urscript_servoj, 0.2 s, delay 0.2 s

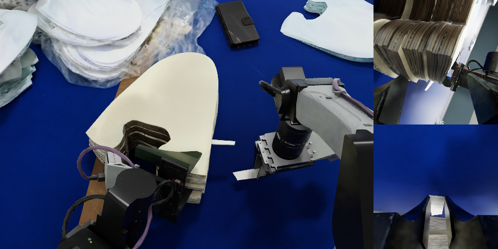R joints 3 102 64 -55 1 82, 282 -143 35, -6 -1 -100, -98 -18 6, 20. L joints -33 53 12 13 -8 -95, 247 12 102, 80 -37 -48, 44 -19 88, 87. Camera 1 0 711, 50 3 -86, 1 -100 -2
servoj([0.0495, 1.7801, 1.1103, -0.9654, 0.0102, 1.4353]) # right
rq_move(197) # right
servoj([-0.5798, 0.9318, 0.2071, 0.2258, -0.1326, -1.6565]) # left
rq_move(0) # left

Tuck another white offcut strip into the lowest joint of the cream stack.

servoj([0.1371, 1.6868, 1.0441, -0.9568, -0.0052, 1.7124]) # right
rq_move(255) # right
